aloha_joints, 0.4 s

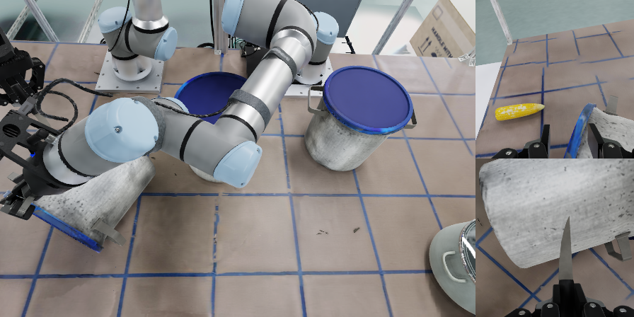R joints 71 -97 97 -94 -92 -64, 478 -410 340, 4 -5 -100, 71 -70 7, 17. L joints -118 -147 -29 -58 46 54, 681 -362 342, 4 -81 -58, -99 5 -14, 40. Camera 867 4 795, -49 6 -87, 2 100 6
[-2.066, -2.568, -0.510, -1.006, 0.807, 0.935, 0.46, 1.241, -1.685, 1.689, -1.638, -1.599, -1.119, 0.19]

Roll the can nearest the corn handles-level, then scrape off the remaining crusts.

[-2.066, -2.570, -0.512, -1.006, 0.807, 0.935, 0.45, 0.796, -1.643, 1.846, -1.991, -1.152, -1.097, 0.00]
